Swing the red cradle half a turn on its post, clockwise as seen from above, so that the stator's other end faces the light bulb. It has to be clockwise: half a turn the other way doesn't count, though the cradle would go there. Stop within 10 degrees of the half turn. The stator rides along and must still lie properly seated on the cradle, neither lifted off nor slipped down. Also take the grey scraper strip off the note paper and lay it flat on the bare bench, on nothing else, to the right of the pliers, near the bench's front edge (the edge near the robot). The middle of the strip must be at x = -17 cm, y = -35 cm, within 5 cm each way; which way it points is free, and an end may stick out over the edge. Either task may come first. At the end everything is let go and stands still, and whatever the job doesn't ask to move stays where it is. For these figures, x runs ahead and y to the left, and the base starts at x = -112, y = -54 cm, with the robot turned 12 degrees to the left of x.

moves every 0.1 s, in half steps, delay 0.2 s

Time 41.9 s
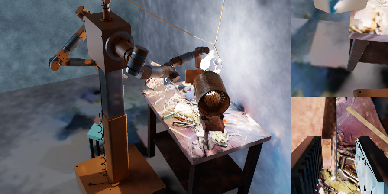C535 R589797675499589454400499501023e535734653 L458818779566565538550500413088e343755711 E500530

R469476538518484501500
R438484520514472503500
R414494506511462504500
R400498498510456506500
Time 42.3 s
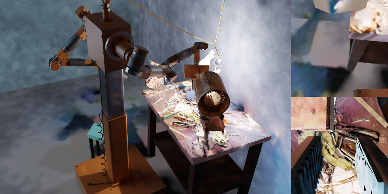C535 R585791683501594466400499493023e529736654 L458818779566565538550500413088e343755711 E500530

R415504495509466505500e434558474
R439502497505476503500e464544470
R472502496500486500500
R494502499
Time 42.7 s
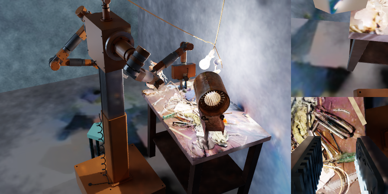C535 R566790684505597474406496465023e512748652 L458818779566565538550500413088e343755711 E500530

hold
hold
hold
hold
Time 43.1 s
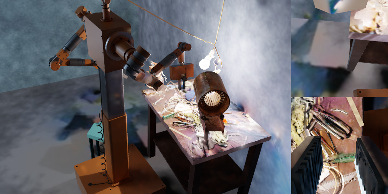C535 R564790683506597475408496462023e510750650 L458818779566565538550500413088e343755711 E500530

hold
hold
hold
hold
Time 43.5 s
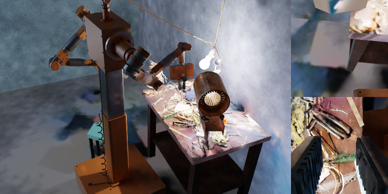C535 R564790683506597475408496462023e510750650 L458818779566565538550500413088e343755711 E500530

hold
hold
hold
hold
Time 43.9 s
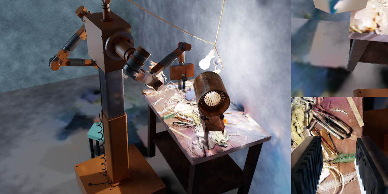C535 R564790683506597475408496462023e510750650 L458818779566565538550500413088e343755711 E500530

done
